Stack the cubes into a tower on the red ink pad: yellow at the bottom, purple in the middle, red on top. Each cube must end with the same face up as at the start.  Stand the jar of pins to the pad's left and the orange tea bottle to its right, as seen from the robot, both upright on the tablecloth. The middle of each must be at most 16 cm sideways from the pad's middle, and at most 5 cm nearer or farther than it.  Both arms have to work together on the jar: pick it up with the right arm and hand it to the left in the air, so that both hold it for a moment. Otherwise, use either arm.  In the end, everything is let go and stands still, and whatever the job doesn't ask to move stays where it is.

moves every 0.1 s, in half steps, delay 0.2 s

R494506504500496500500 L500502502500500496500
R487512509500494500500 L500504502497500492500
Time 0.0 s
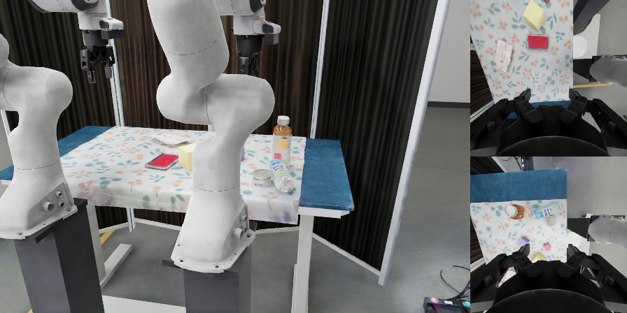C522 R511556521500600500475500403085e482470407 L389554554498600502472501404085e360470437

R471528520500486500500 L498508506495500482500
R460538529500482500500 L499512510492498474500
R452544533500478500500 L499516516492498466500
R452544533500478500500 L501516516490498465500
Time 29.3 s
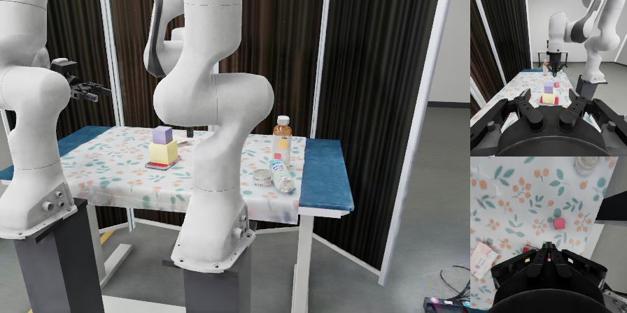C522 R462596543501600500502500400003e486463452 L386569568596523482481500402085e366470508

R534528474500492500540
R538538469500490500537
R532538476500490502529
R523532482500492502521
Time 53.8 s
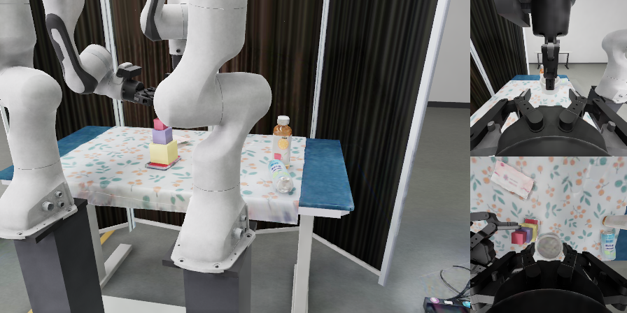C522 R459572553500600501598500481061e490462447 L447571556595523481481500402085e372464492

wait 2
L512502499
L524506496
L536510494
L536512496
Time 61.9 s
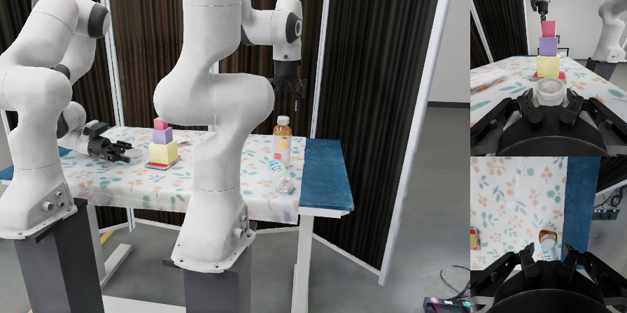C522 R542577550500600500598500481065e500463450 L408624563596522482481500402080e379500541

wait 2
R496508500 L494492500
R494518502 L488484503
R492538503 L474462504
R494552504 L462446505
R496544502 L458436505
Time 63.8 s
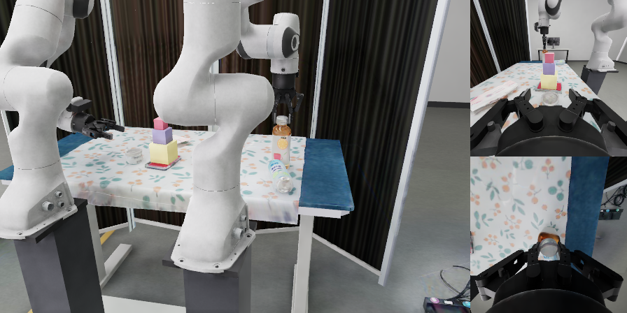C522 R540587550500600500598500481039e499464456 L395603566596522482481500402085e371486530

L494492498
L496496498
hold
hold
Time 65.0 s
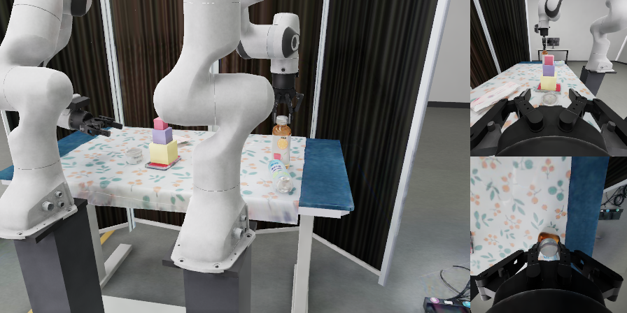C522 R540586550500600500598500481039e499464455 L393600566596522482481500402085e370485529

R440460502
R434474500
R432486501
R432484503
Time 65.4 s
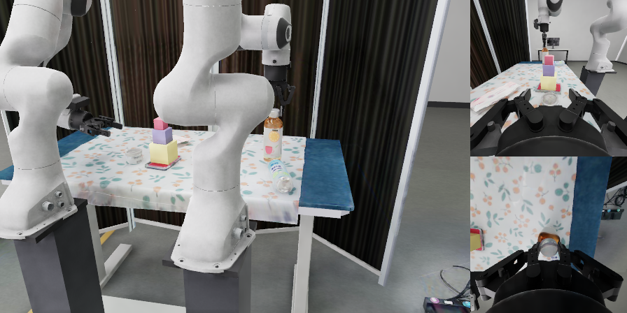C522 R531580551500600500598500481039e498463450 L393600566596522482481500402085e370485529

R432484503
R432486503
R432490503
R432490503
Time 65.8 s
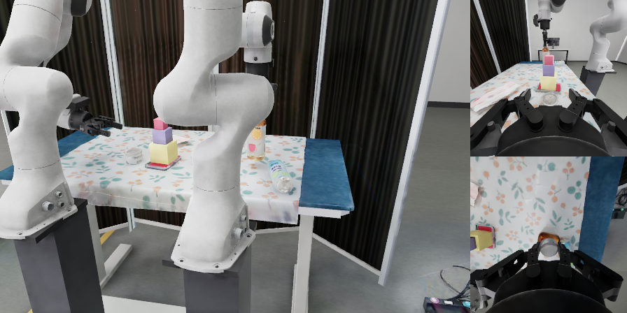C522 R517578551500600500598500481039e497462446 L393600566596522482481499402085e370485529

R432492503
R430492503
R428494503
R430494503
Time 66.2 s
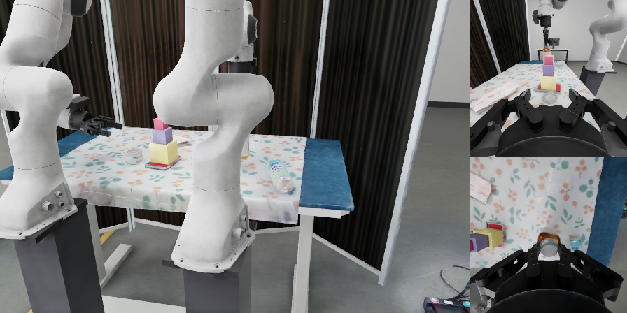C522 R503577551500600500598500481039e496462444 L393600566596522482481499402085e370485529

R432496503
R432498504
R428502505
R428504507
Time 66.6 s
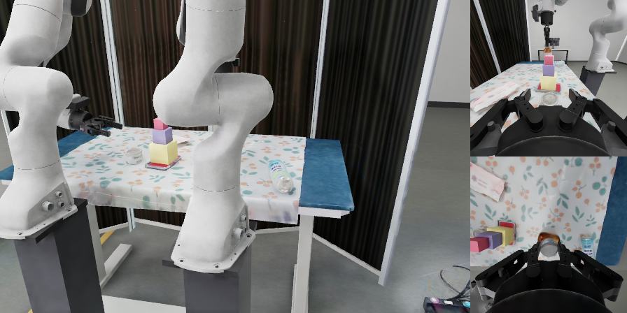C522 R488578552500600500598500481039e494462445 L393600566596522482481499402085e370485529

R458502507
R468502506
R468502506
R454504505
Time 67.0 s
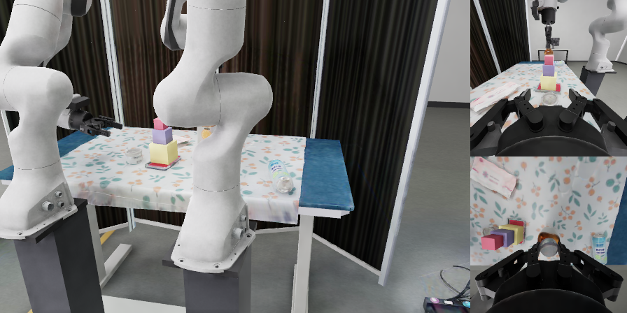C522 R476579552500600500598500481039e492462447 L393600566596522482481499402085e370485529

R468502506
R484502507
R488504507
R478506505
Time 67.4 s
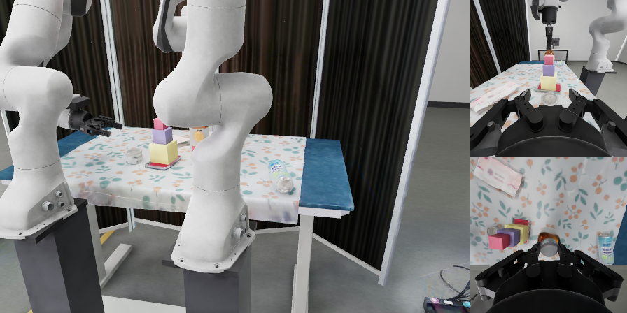C522 R469581552500600500598500481039e490462449 L393600566596522482481499402085e370485529

R480504503
R486500505
R490498505
R490504505
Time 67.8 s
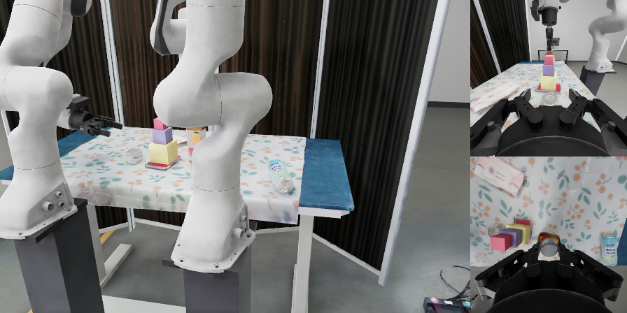C522 R466582552500600500598500481039e489462451 L393600566596522482481499402085e370485529

R490508505
R494506504
R496500504
R498496502
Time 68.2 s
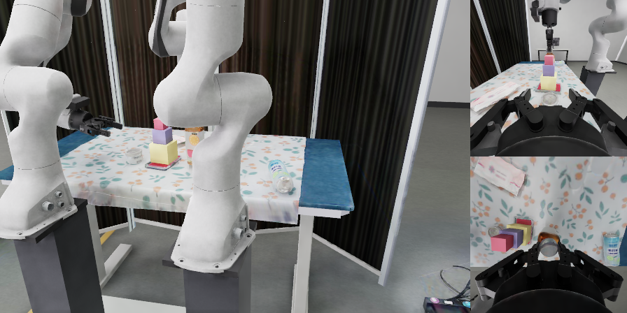C522 R465584552500600500598500481039e489463452 L393600566596522482481499402085e370485529

R498496502
R498496502
R498494502
R498494504
R500496502
R500496502
hold
R500502502
R500508502
R500514502
R500514502
R500506502
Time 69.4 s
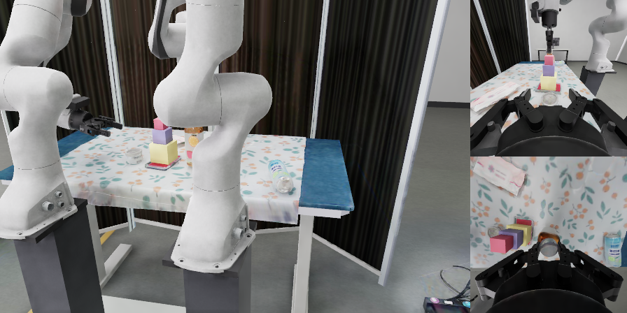C522 R465585553500600500598500481039e488463453 L393600566596522482481499402085e370485529

hold
R500502500500500500527
R500502500500500500527
R500502502500500500527
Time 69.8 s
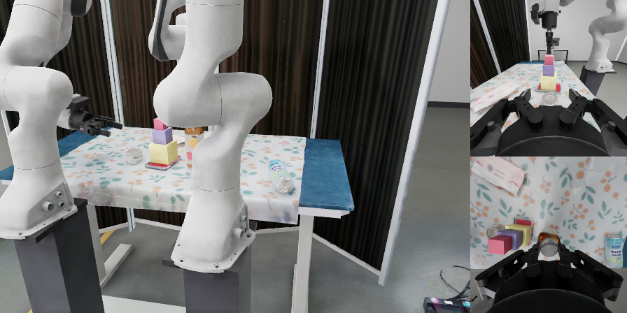C522 R465586553500600500598500481039e488463454 L393600566596522482481499402085e370485529

R500502500500500500521
R500502500498500500513
R500502500498500500505
hold
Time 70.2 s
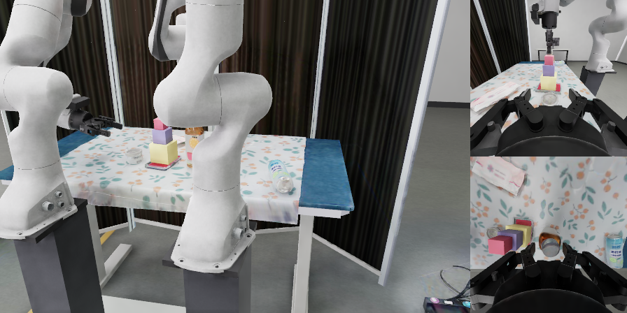C522 R464586553500600500598500481064e488463454 L393600566596522482481500402085e370485529

hold
hold
hold
R500488500
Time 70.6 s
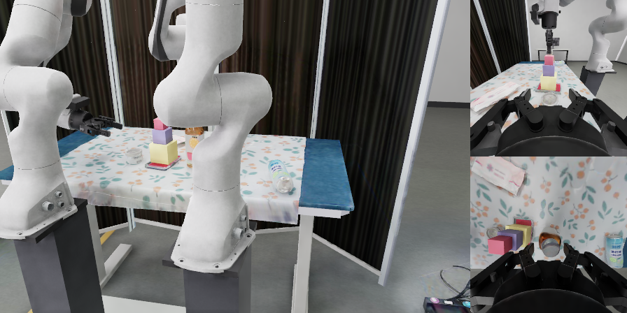C522 R464587553500600500598500481066e488463454 L393600566596522482481500402085e370485529

R500476500
R510446493
R519426487
R535416482
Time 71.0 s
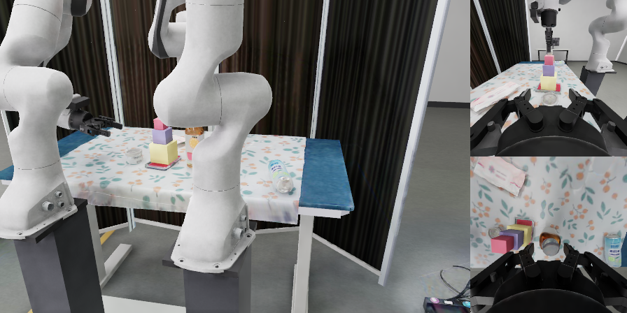C522 R464583553500600500598500481066e489463452 L393600566596522482481499402085e370485529

R543424479
R535450482
R523470486
R508490495
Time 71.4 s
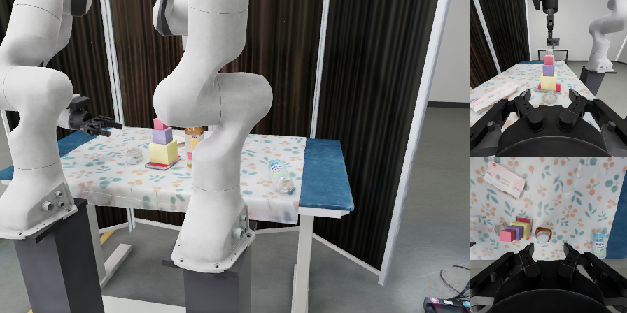C522 R471568550499600500598500481066e493462441 L393600566596522482481499402085e370485529

R504498500
hold
hold
hold
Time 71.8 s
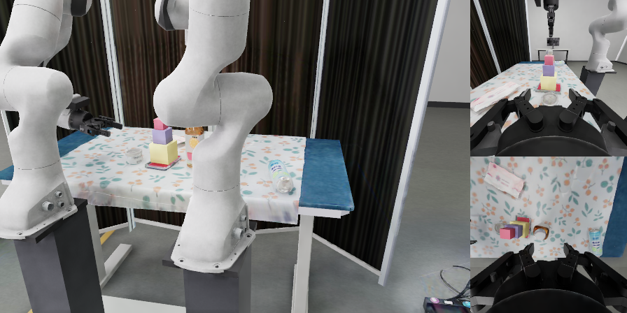C522 R472565549500600500598500481066e494462438 L393600566596522482481499402085e370485529

hold
hold
hold
hold
hold
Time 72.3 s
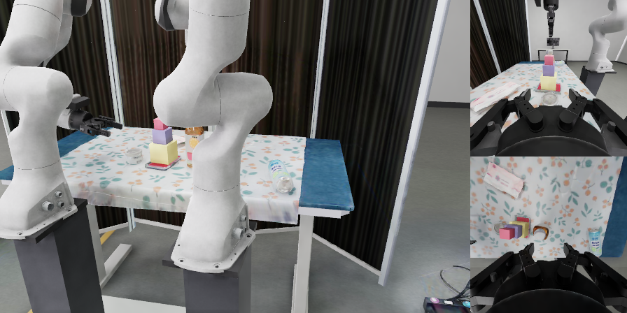C522 R473565549500600500598500481066e494462438 L393600566596522482481499402085e370485529

hold
hold
hold
hold
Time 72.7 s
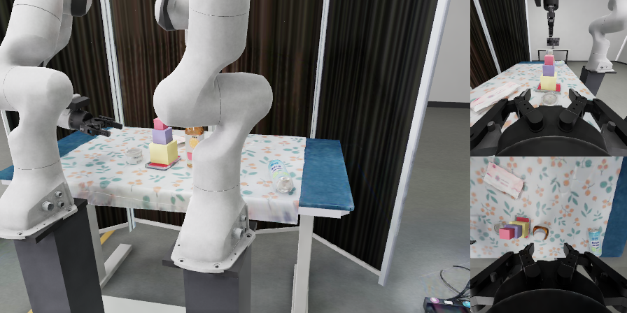C522 R473565549500600500598500481066e494462438 L393600566596522482481499402085e370485529

hold
hold
hold
hold
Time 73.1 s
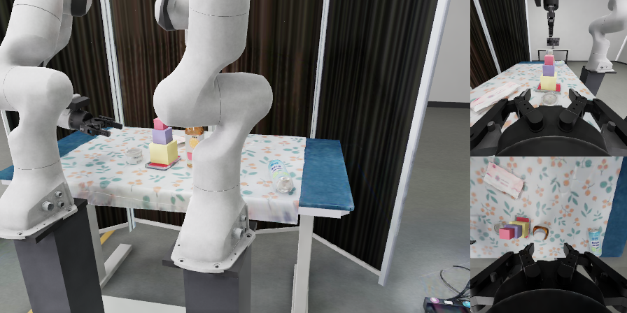C522 R473565549500600500598500481066e494462438 L393600566596522482481499402085e370485529

done
